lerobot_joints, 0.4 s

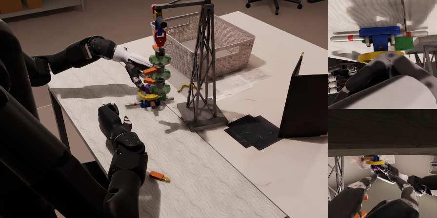R joints -30 -33 56 -5 -135 1 -38, 339 34 51, 74 65 -21, -66 75 2, 21, tips 6 96 169, 8 141 179, -12 101 122, -23 102 121, -37 101 123. L joints -33 29 -19 -2 17 15 -39, 472 113 70, -18 -84 -50, 96 -25 7, 26, tips 29 108 163, 31 159 167, 30 111 106, 50 114 101, 65 118 97. Camera 47 -779 683, 39 72 -58, 88 -48 -1
{"right_j1.pos": -30.0, "right_j2.pos": -33.0, "right_j3.pos": 55.7, "right_j4.pos": -5.3, "right_j5.pos": -134.8, "right_j6.pos": 0.6, "right_j7.pos": -38.2, "right_grip.pos": 23, "right_thumb_x.pos": 6.2, "right_thumb_y.pos": 96.3, "right_thumb_z.pos": 169.3, "right_index_x.pos": 8.3, "right_index_y.pos": 141.1, "right_index_z.pos": 178.6, "right_middle_x.pos": -12.3, "right_middle_y.pos": 101.2, "right_middle_z.pos": 122.2, "right_ring_x.pos": -23.1, "right_ring_y.pos": 101.7, "right_ring_z.pos": 121.4, "right_little_x.pos": -36.9, "right_little_y.pos": 101.0, "right_little_z.pos": 123.2, "left_j1.pos": -32.7, "left_j2.pos": 29.5, "left_j3.pos": -19.1, "left_j4.pos": -1.8, "left_j5.pos": 17.3, "left_j6.pos": 14.6, "left_j7.pos": -38.6, "left_grip.pos": 27, "left_thumb_x.pos": 29.1, "left_thumb_y.pos": 108.5, "left_thumb_z.pos": 162.8, "left_index_x.pos": 30.8, "left_index_y.pos": 158.6, "left_index_z.pos": 167.2, "left_middle_x.pos": 30.1, "left_middle_y.pos": 111.3, "left_middle_z.pos": 106.4, "left_ring_x.pos": 49.6, "left_ring_y.pos": 114.1, "left_ring_z.pos": 101.2, "left_little_x.pos": 65.3, "left_little_y.pos": 117.7, "left_little_z.pos": 96.8}

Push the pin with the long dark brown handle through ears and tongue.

{"right_j1.pos": -30.0, "right_j2.pos": -33.0, "right_j3.pos": 55.7, "right_j4.pos": -5.3, "right_j5.pos": -134.8, "right_j6.pos": 0.6, "right_j7.pos": -38.2, "right_grip.pos": 31, "right_thumb_x.pos": 6.2, "right_thumb_y.pos": 96.7, "right_thumb_z.pos": 169.2, "right_index_x.pos": 8.3, "right_index_y.pos": 140.4, "right_index_z.pos": 178.4, "right_middle_x.pos": -12.3, "right_middle_y.pos": 101.2, "right_middle_z.pos": 122.0, "right_ring_x.pos": -23.1, "right_ring_y.pos": 101.7, "right_ring_z.pos": 121.4, "right_little_x.pos": -36.9, "right_little_y.pos": 101.0, "right_little_z.pos": 123.2, "left_j1.pos": -32.7, "left_j2.pos": 29.4, "left_j3.pos": -19.0, "left_j4.pos": -1.7, "left_j5.pos": 17.3, "left_j6.pos": 14.5, "left_j7.pos": -38.6, "left_grip.pos": 42, "left_thumb_x.pos": 29.1, "left_thumb_y.pos": 108.1, "left_thumb_z.pos": 162.9, "left_index_x.pos": 30.8, "left_index_y.pos": 158.3, "left_index_z.pos": 167.1, "left_middle_x.pos": 30.1, "left_middle_y.pos": 111.3, "left_middle_z.pos": 106.3, "left_ring_x.pos": 49.6, "left_ring_y.pos": 114.1, "left_ring_z.pos": 101.2, "left_little_x.pos": 65.3, "left_little_y.pos": 117.7, "left_little_z.pos": 96.8}
